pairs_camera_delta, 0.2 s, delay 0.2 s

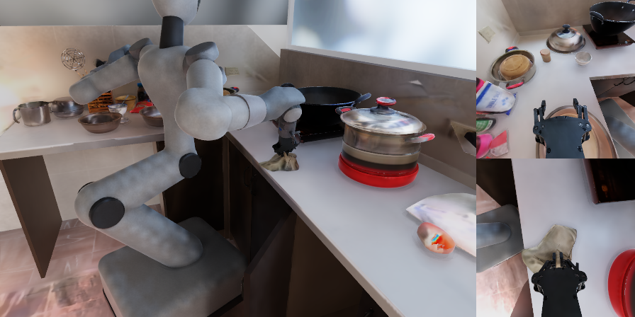R 175 -17 1126, 7 55 83, 96 -28 10, 10. L -318 -396 1597, 76 43 50, 32 42 -85, 70. Camera 501, 0 -91 -42

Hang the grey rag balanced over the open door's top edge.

R: position x=-7 y=-20 z=-14 rotation rx=+4.2 ry=+0.0 rz=-0.1 grip=-10
